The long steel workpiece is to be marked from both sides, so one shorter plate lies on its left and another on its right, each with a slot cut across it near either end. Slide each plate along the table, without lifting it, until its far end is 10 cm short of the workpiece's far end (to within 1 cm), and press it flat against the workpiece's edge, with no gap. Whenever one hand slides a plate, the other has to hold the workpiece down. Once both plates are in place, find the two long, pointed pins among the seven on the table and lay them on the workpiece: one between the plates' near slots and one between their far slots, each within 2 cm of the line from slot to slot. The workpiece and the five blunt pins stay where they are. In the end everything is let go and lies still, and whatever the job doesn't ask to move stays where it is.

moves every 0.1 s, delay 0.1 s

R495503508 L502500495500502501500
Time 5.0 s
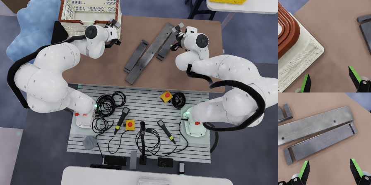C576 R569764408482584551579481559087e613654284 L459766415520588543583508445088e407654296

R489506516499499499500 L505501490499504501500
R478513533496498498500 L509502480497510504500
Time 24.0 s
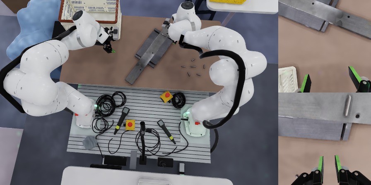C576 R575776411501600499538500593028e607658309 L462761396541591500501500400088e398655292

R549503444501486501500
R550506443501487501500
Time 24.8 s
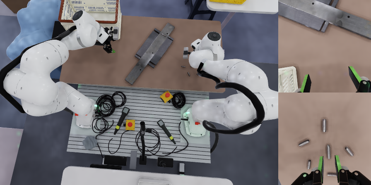C576 R606784374500600500507500600028e614655275 L462761396541591500501500400088e398655292

R502504498
hold
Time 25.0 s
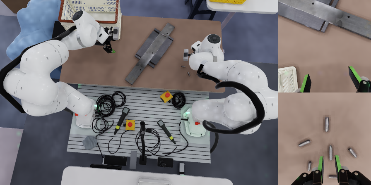C576 R606786373500600500507500600028e614655275 L462761396541591500501500400088e398655292

hold
hold
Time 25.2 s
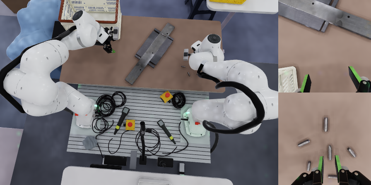C576 R606785373500600500507500600028e614655275 L462761396541591500501500400088e398655292

hold
hold
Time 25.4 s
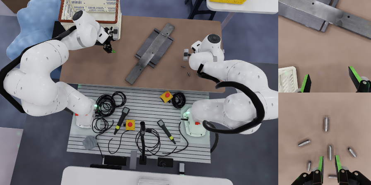C576 R606785373500600500507500600028e614655275 L462761396541591500501500400088e398655292

R498506502
R496514505500502500500
R496518505
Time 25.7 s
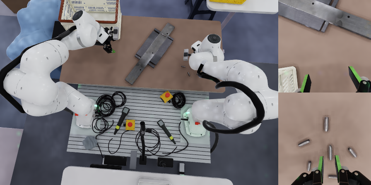C576 R606787374500600500508500600028e614654278 L462761396541591500501500400088e398655292

R497516503
R500508501
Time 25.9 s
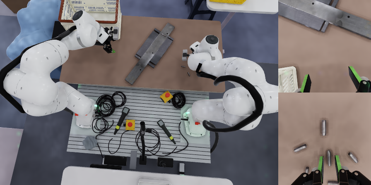C576 R605791374500600500508500600028e613654281 L462761396541591500501500400088e398655292

R500506500
R500505500500500500472
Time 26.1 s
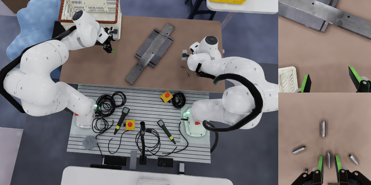C576 R605792374500600500508500600028e613654282 L462761396541591500501500400088e398655292

R500504500500500500472
R500502501500500500475
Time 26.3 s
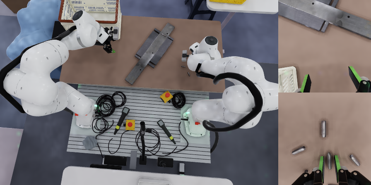C576 R605793374500600500508500600015e613654283 L462761396541591500501500400088e398655292

R500501501500500500485
R498492501500500500492
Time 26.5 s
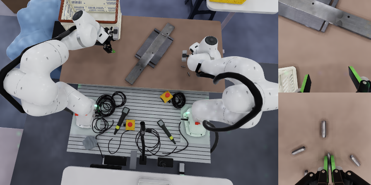C576 R605793374500600500508500600008e613654283 L462761396541591500501500400088e398655292

R497484501500500500493
R482471501500502500493
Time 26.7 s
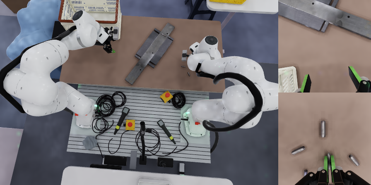C576 R605790375500600500508500600008e613654280 L462761396541591500501500400088e398655292

R468465501500503500493
R447469504500506500493
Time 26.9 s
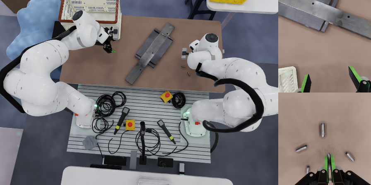C576 R599783375500600501510499599008e613654276 L462761396541591500501500400088e398655292

R437476505499508500493
R430488507499509500493
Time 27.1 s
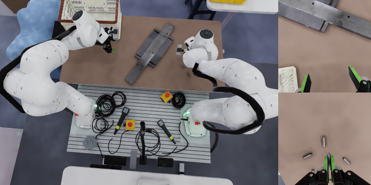C576 R586777377500600501516499599008e612654276 L462761396541591500501500400088e398655292

R430492507499511500493
R431497508500512500493
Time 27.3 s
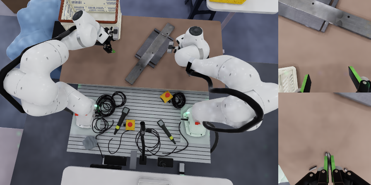C576 R572775379500600500524500597008e610654281 L462761396541591500501500400088e398655292

R430498507500512500493
R429502507499512500493
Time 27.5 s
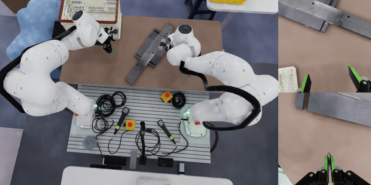C576 R557775381500600501532499595008e607654288 L462761396541591500501500400088e398655292

R431504508499512500493
R432508509500512499493
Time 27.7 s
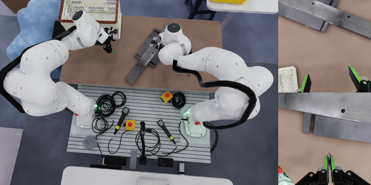C576 R543776383500600500540500591008e603655296 L462761396541591500501500400088e398655292

R431511508500511499493
R443516506500510499493
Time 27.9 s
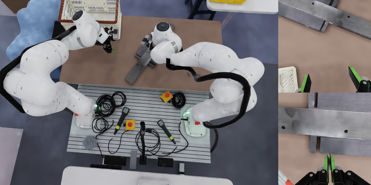C576 R528778385500600500548500588008e599658306 L462761396541591500501500400088e398655292

R455520506500509500493
R475519504500506500493
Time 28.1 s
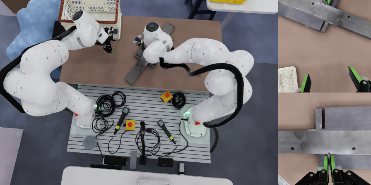C576 R519782386500600500554500584008e595661313 L462761396541591500501500400088e398655292

R483517502500503500493
R494512502
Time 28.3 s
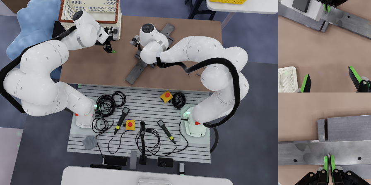C576 R516786387500600499556500583008e593663317 L462761396541591500501500400088e398655292

R496509501
R498506500
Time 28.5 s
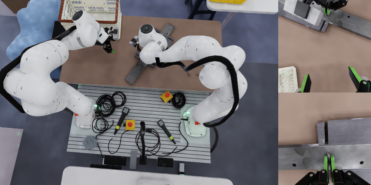C576 R515788387500600499556500583008e592664318 L462761396541591500501500400088e398655292

R499504500
R499503500
